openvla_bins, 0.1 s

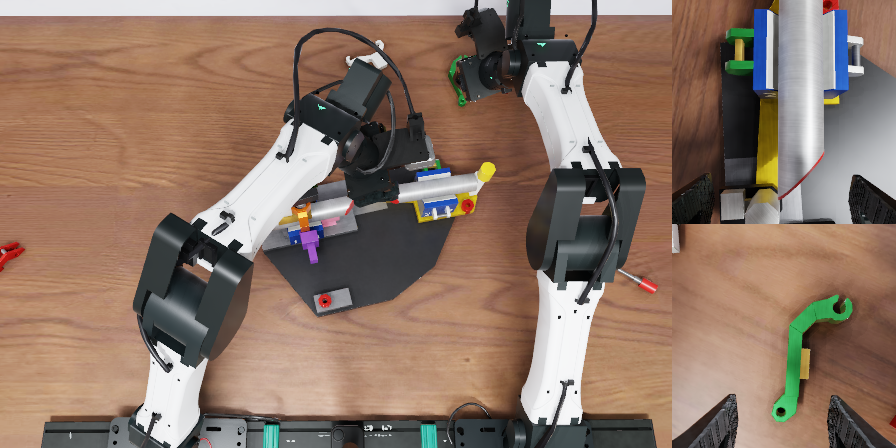R 230 -256 968, -24 -18 95, 92 -36 16, 44. L 80 -72 867, 48 21 85, 16 93 -32, 65. Camera 908, 0 -32 -95

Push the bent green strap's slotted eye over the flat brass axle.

129 127 130 128 129 130 118 128 128 128 128 128 129 177
